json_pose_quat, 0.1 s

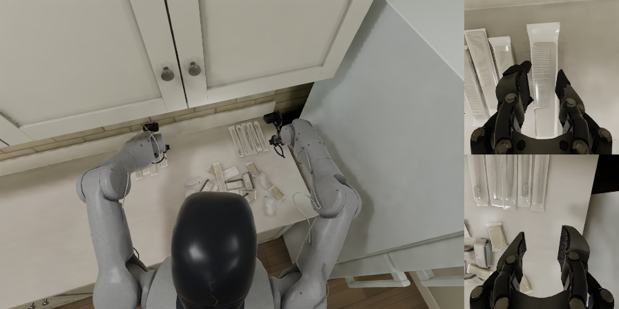R 630 -234 132, 38 17 -91, 41 -91 0, 44. L 596 318 47, 40 12 -91, 27 -96 -1, 30. Camera 22 -35 1120, 47 0 -88, 5 -100 2
{"right": {"position": [0.630, -0.234, 0.132], "rotation": [0.044, -0.955, -0.205, -0.211], "gripper": 0.044}, "left": {"position": [0.596, 0.318, 0.047], "rotation": [0.032, -0.968, -0.135, -0.209], "gripper": 0.030}}

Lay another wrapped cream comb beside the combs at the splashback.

{"right": {"rotation": [0.045, -0.955, -0.204, -0.210]}, "left": {"position": [0.586, 0.344, 0.041], "rotation": [0.036, -0.966, -0.152, -0.205], "gripper": 0.000}}
